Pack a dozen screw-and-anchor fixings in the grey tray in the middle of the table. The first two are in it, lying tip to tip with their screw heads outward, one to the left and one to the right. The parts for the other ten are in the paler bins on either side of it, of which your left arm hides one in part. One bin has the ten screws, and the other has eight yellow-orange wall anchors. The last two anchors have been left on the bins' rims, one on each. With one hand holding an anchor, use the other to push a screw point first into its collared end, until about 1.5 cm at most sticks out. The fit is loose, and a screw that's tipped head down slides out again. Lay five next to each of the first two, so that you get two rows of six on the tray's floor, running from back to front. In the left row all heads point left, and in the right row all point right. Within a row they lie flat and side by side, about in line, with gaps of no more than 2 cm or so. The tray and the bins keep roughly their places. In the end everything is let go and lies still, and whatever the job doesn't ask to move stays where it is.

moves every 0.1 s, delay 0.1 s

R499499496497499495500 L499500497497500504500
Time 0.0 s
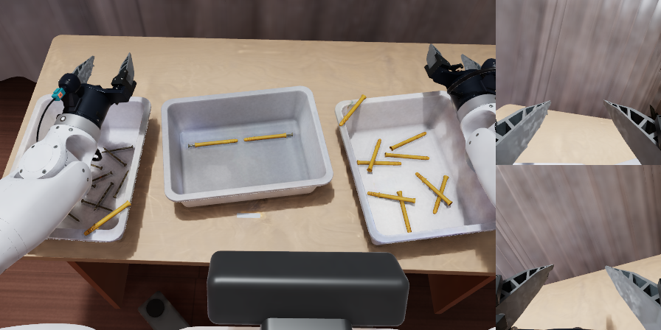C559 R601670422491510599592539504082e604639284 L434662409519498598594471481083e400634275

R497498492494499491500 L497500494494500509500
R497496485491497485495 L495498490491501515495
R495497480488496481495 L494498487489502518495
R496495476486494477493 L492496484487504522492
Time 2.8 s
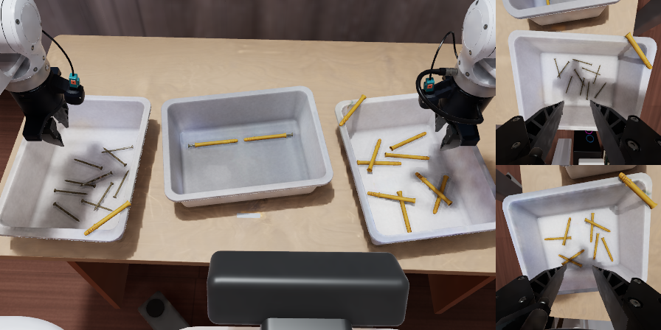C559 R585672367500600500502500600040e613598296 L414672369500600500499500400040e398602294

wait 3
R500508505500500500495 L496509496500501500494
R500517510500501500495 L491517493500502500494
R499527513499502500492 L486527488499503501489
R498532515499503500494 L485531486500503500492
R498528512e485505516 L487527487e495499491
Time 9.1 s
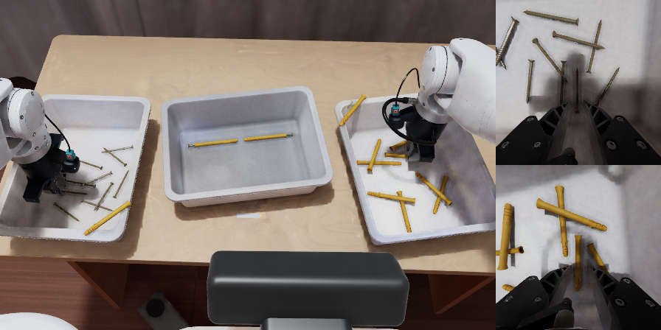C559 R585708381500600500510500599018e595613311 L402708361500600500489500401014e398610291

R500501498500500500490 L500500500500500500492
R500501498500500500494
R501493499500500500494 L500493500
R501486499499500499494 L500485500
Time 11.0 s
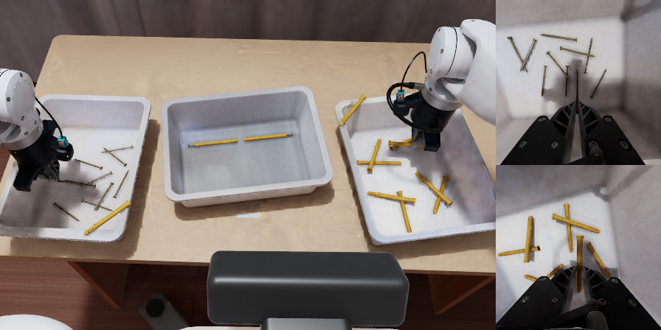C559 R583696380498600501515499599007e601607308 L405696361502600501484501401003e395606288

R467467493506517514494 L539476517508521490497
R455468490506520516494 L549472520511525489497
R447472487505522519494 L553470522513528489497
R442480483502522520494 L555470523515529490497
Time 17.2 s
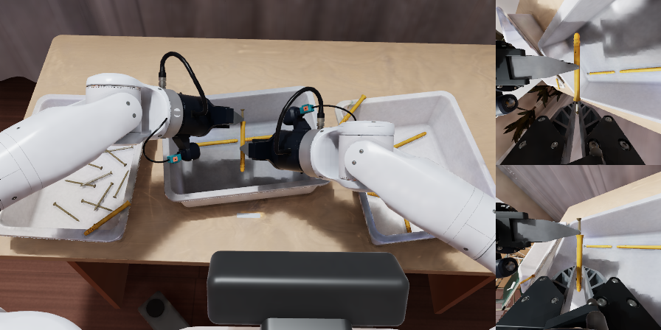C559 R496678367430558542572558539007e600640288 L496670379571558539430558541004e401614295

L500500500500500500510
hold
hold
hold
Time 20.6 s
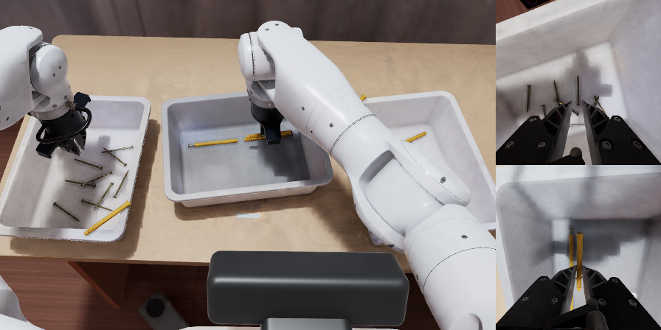C559 R509698388500600508512508401007e550630316 L416696376500600500536501593015e408596306

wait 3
R500503499
R499506499499500499494
R499509498
R499508498498499500494
R500506499
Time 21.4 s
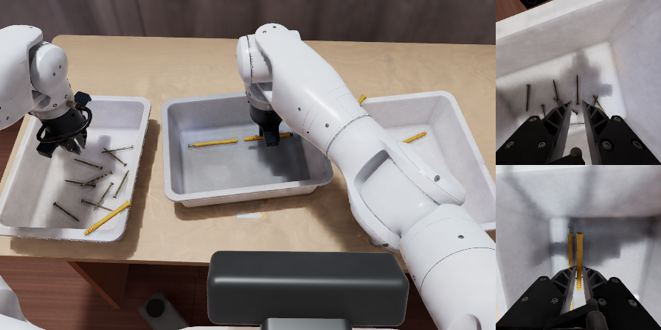C559 R508700388500600507512507401007e548629316 L416696376500600500536500593015e408596306

R500506500
R499507499499500500494e497493503
R499508498e496493503
R505506502
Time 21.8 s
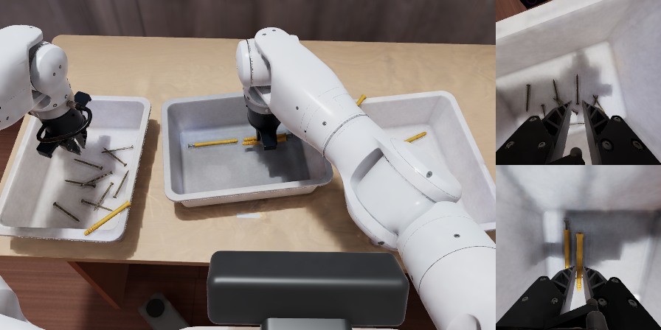C559 R507703387499600505513505401007e547628317 L416696376500600500536500593015e408596306

R502506501499500499494
R500506499e492496501
R499506499
R501507500
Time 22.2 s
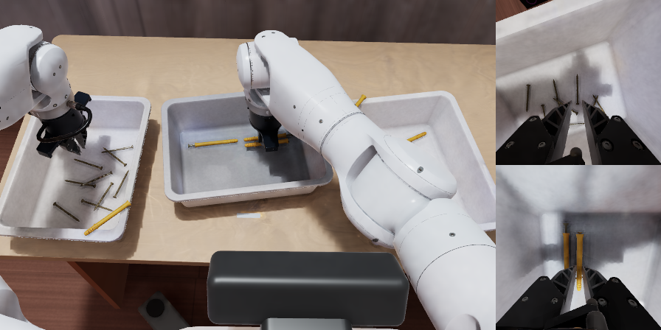C559 R508705387500600504513504401007e545627317 L416696376500600500536500593015e408596306

R500506500
R500505499
R499503499
R500503499
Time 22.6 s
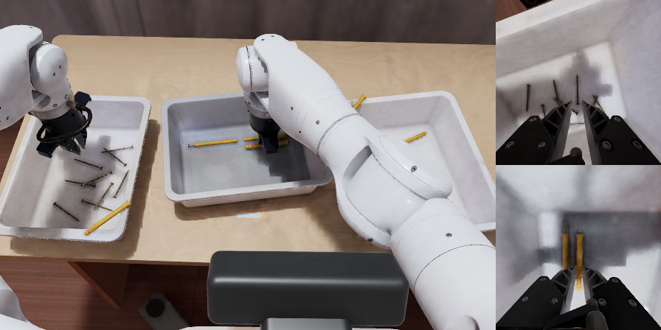C559 R508707388500600504513504401007e544627317 L416696376500600500536500593015e408596306

R500504499
R500505499
R500505499
R499504499
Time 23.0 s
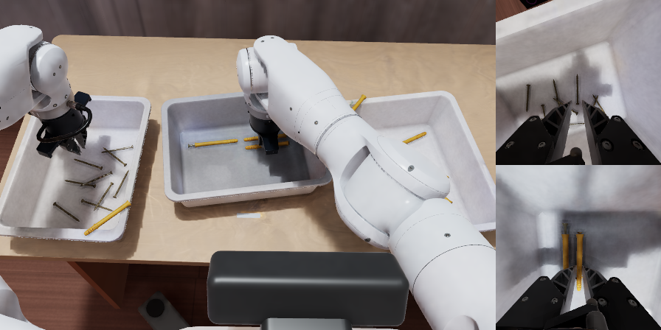C559 R508708388500600504513504401007e543627317 L416696376500600500536500593015e408596306

R500500500
R500500500
hold
hold
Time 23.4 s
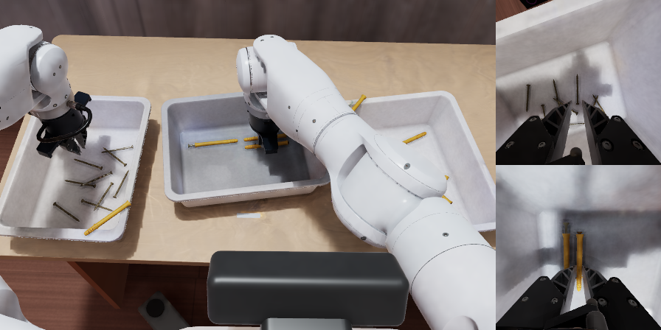C559 R508708388500600504513504401007e542626317 L416696376500600500536500593015e408596306

R500501500500500500514
R500501500500500500507
hold
hold
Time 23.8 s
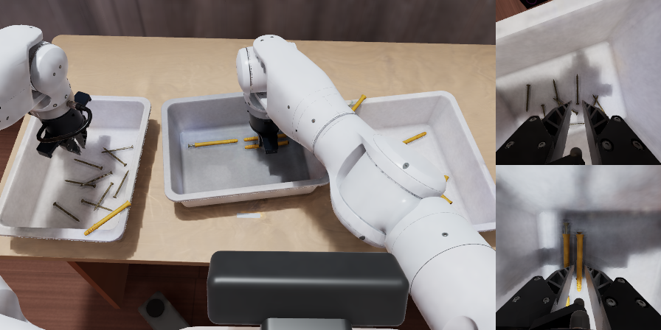C559 R508708388500600504513504401015e542626317 L416696376500600500536500593015e408596306

hold
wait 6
R500488500
R500477500
R513464504502491501500
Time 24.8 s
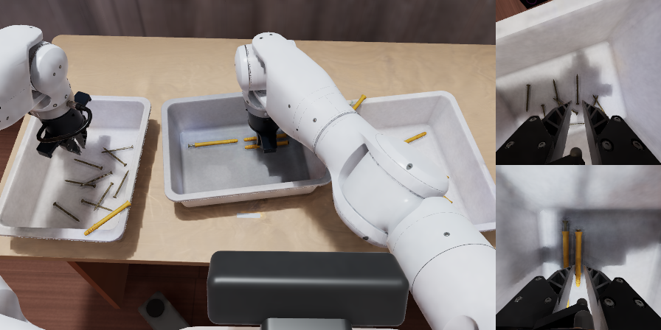C559 R507705387500600503513503401014e545626317 L416696376500600500536500593015e408596306

R524455507504483503500
R545456511505478503500
R557459512505475503500
R566465514506475503505e566481496
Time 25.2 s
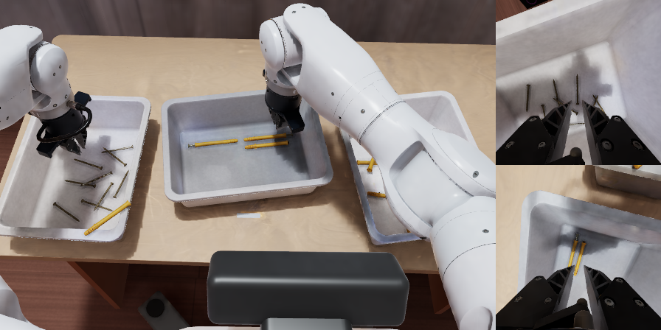C559 R517689389494600506540508409014e562625318 L416696376500600500536500593015e408596306

R569469514507475503505e563477493
R570475514508478501505
R562480512507481502500
R546488508505485501500
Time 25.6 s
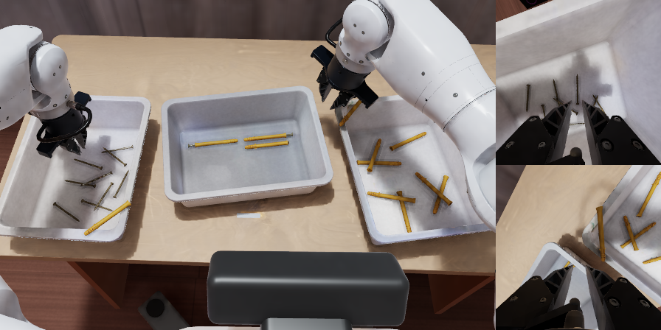C559 R541678393485598511570519431019e584619315 L416696376500600500536500593015e408596306

R535492506504490500500
R518496503502495500500e511490497
R508498502e505492500
R505498501
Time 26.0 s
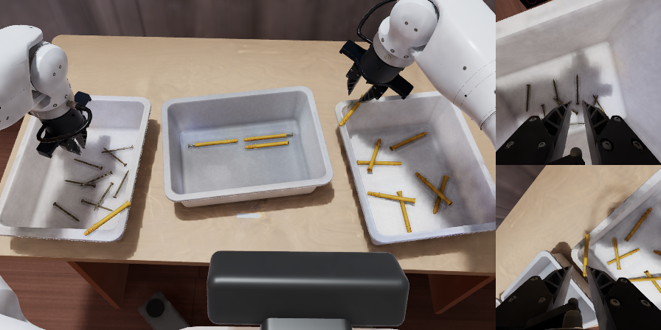C559 R551675395482597513578523442020e591617312 L416696376500600500536500593015e408596306

R502499501
R502499500
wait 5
R501509499498501499500 L503510499
R501518499497502497500 L506520498
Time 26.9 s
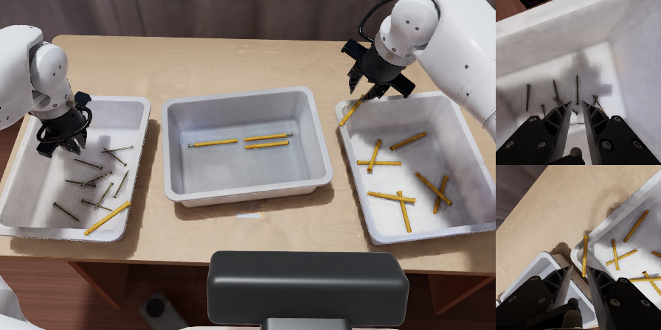C559 R552675395483598513578522442020e591616312 L416696376500600500536500593015e408596306

R499523498497502496500 L506525496
R497524497497501497500 L504525496e511504510
R497520498 L502519497e511500510
R498515498 L497512498
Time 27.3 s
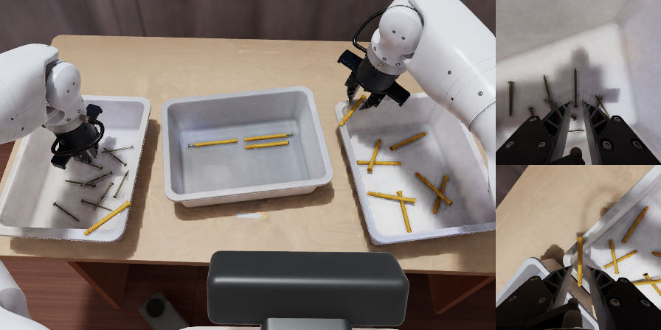C559 R553683395487599511578516439020e588617314 L419705375501600500535500594015e411599309

R498511498e500498500 L498507501
R499509499e501497501 L499507500
R502504501500500500480 L499505499500499501484
R501500501500500500480 L499502499500499501484
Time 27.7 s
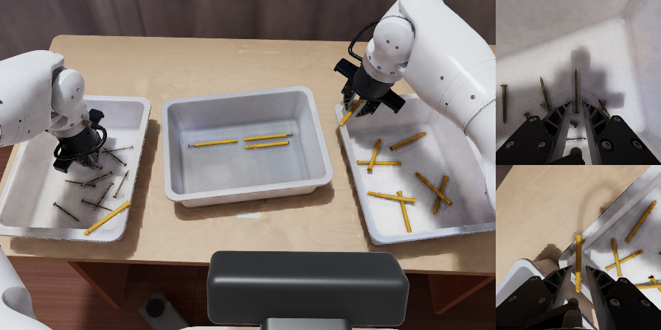C559 R552687394487599510578516439020e587618314 L419708375500600500536500593015e413600310

R500500500500500500493 L500501499500500500495
R499500500500500500494
R499500500500500500494
R499500500500500500494
R500501500
hold
R499493499 L499493499
R500485499 L499486499
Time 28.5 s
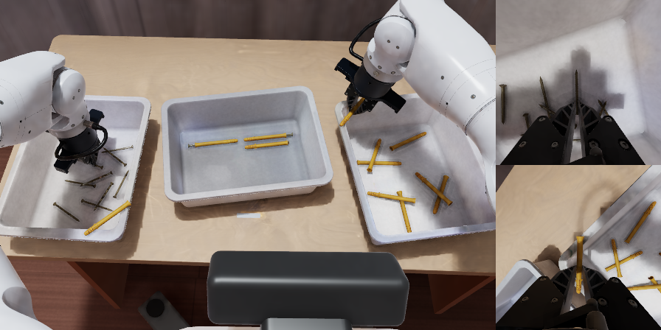C559 R552687394487599510578516439007e587618314 L419708375499600500535500594003e413600310

R500474501 L498474502e498479498
R501468502 L499468502e498475497
R500478503 L498477503
R501492502 L499491502
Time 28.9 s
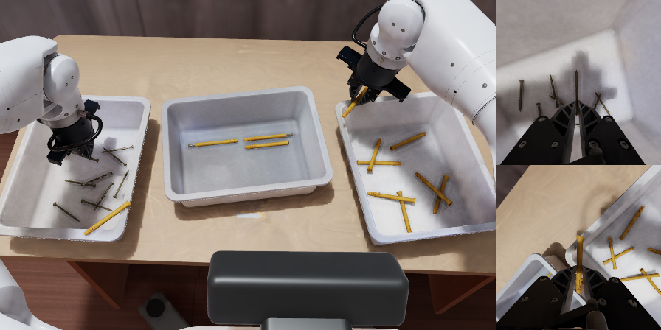C559 R552678394488599509578516439007e588614314 L419699375500600500536500593003e412593309

L498499499
hold
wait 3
R492500495502496503494 L507493503501494497497
R483500489505491506494 L515486505502489494497
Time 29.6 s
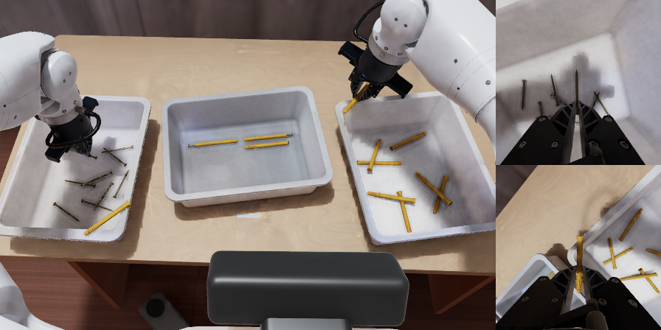C559 R551676394487599511578517440007e590614313 L419698375500600500533500594003e411591308

R473500481509486509494 L527478509504482490497
R467500476512482511494 L536473510505477487497
R460501470515478512494 L545469513505473483497
R455501466518477513494 L551466515504470481497
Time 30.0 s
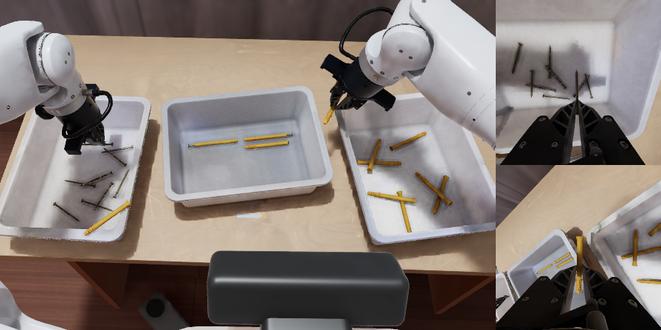C559 R538675387469593521585537463007e598618306 L431689378515599507503493600003e407589305

R451501463520477513494 L553466515502471479497
R451502462522477512494 L554467515501471478497
R451502461523479511494 L553470514498471477497
R451503461523481511494 L554471512496473476497
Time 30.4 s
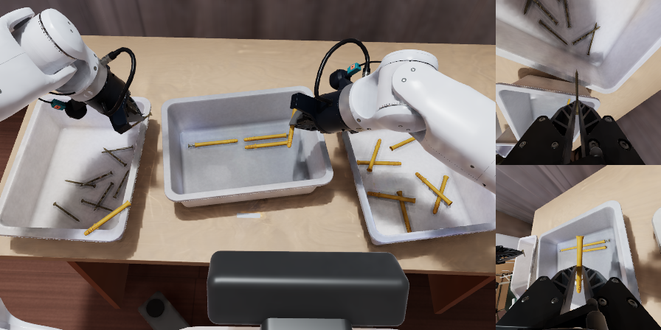C559 R516674375445575536582557508007e606624296 L453675384539590521456498590003e404590301

R456507470519485508494 L554472513494474476497
R462512478514489505494 L554473513493476475497
R470512493507494503494 L555474513491477474497
R478514501 L555476512489478473497
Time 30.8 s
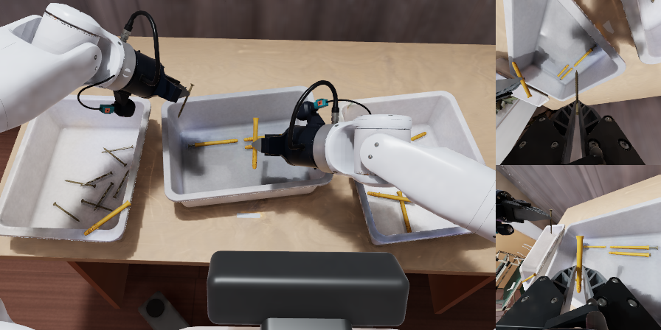C559 R500676366431559542572558538007e606630291 L475663390559574532429529564003e403595301

R489507504 L550485509491484477497
R495502500 L543493506492488481497
L529506500495494490497
L518514494
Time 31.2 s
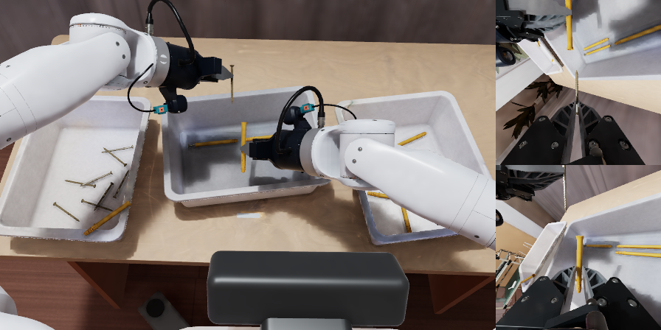C559 R496678367430558541571558539007e603632293 L493657394571559538430558542003e406600304

L508512494
L504508494
L501505496
L500504496
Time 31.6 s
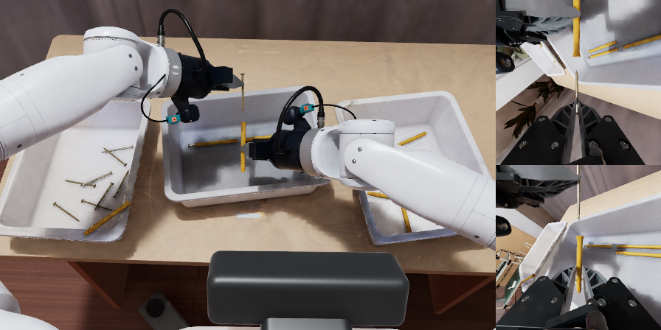C559 R496678367430558541571558539007e603633293 L497660392572558538431559541003e407602304

L499503498
L499502500
hold
hold
hold
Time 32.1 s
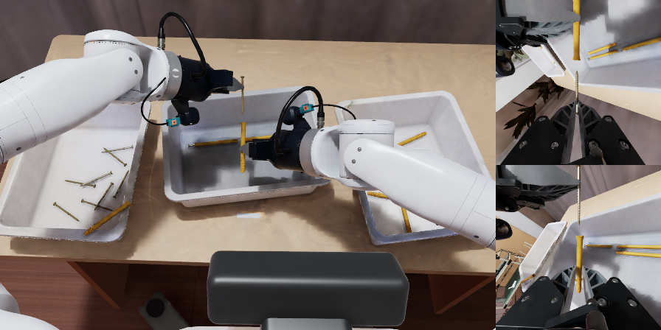C559 R496678367430558541571558539007e603633293 L497661391572558538431559541003e406602304

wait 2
L501502498
L501503496
L501504494
L500503495
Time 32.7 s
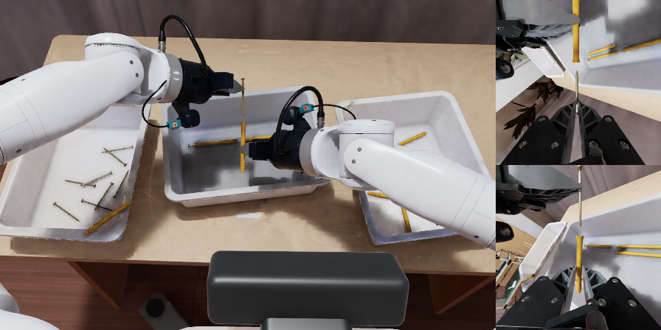C559 R496678367430558541571558539007e603633293 L497662390572558538431559541003e406602304

L500503496
L500502497
L500502497
L500502497
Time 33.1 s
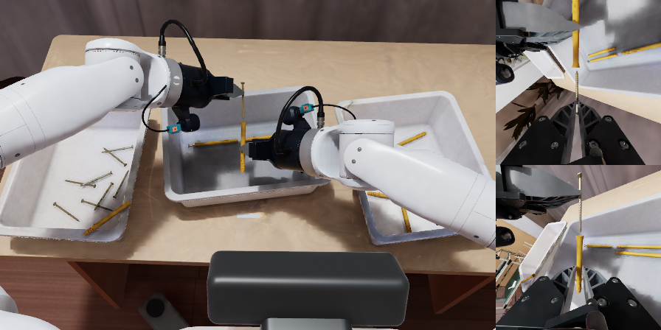C559 R496678367430558541571558539007e603633293 L497663389572558538431559541003e406603303

L500502497
L500502497
L500502497
L500502496
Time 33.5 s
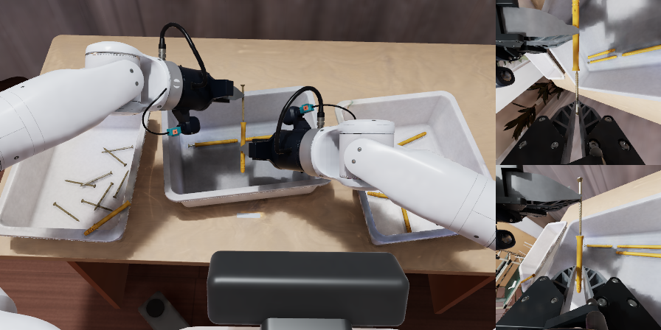C559 R496678367430558541571558539007e603633293 L497664388572558538431559541003e405603303

L500501497
hold
hold
hold
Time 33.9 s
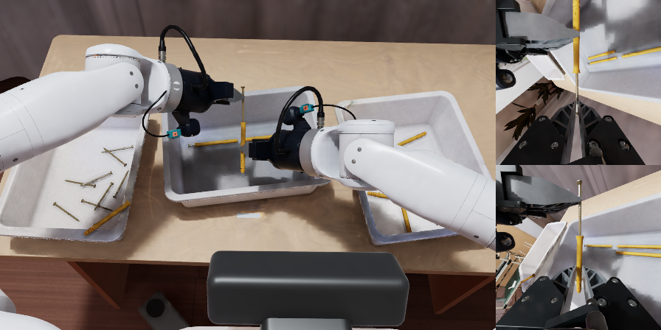C559 R496678367430558541571558539007e603633293 L497664387572558538431559541003e405603302

L500502497
L500504495
L500506492
L500507491
L500508489
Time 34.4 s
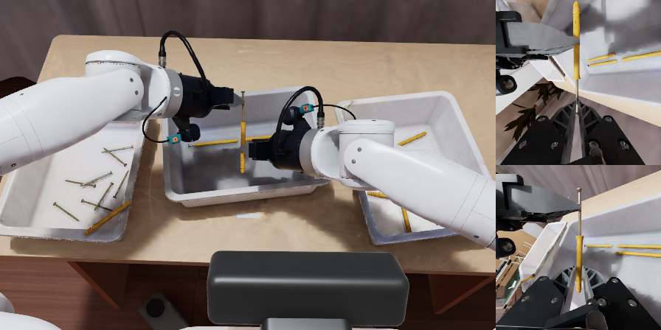C559 R496678367430558541571558539007e603633293 L497666385572558538431559542003e404603301

L500508488
L500508489
L500507490
L500506492
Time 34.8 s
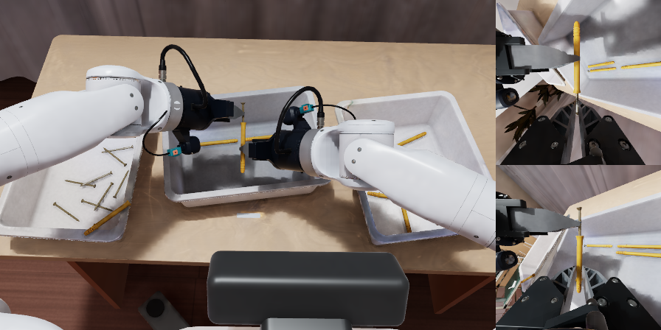C559 R496678367430558541571558539007e603633293 L497668381572558538431559541003e403604299

L500505493
L499503496500501500514
L499501499500501500514
L499500500500500500510
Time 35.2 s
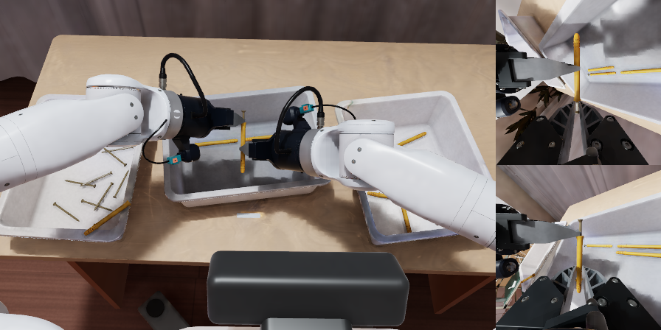C559 R496678367430558541571558539007e603633293 L497670379572558538431559542010e402604298

hold
hold
hold
hold
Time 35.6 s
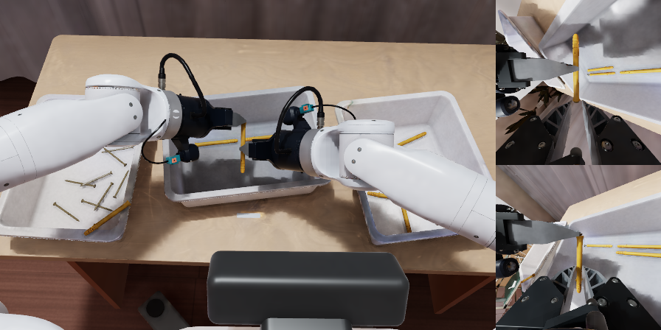C559 R496678367430558541571558539007e603633293 L496670378572558538431559542015e401604298

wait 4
L492493496
L484487492
L468491488494496502500
L458497484487493504500
R501503502495504500494 L447508484480487507500
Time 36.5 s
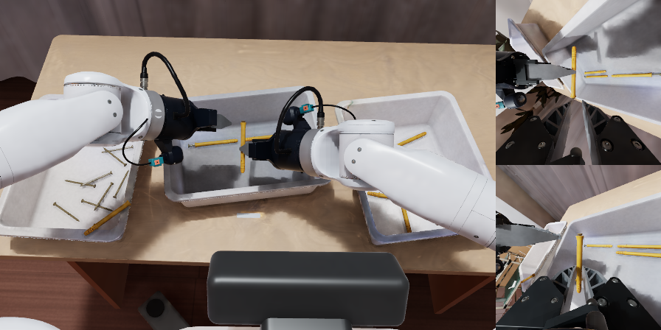C559 R496678367430558541571558539007e603633293 L487668374570562536428560535015e397602292

R502506504489507499494 L441516484476483509500
R503509506483512498494 L439520483476482510500
R504510509479515498494 L438520485477480510500
R504510512476520497494 L438520485478478511500
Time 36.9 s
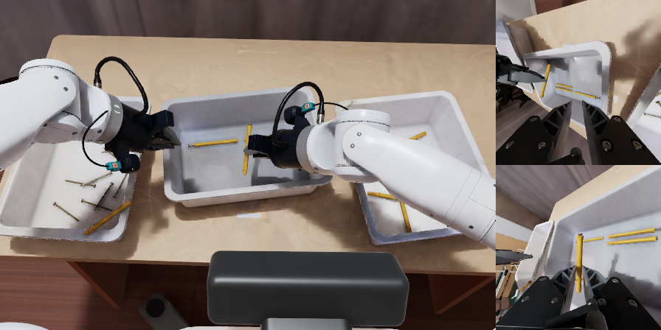C559 R498683368437568537577562516007e600634295 L463675367552582525416554495015e393598285

R506512514475524495494 L438520484479478513500
R505513514481528491494 L439520484481477514500
R505514514486531487494 L439520485482477514500e500505500
R500513509486530488494 L440521484484476515500e501507502
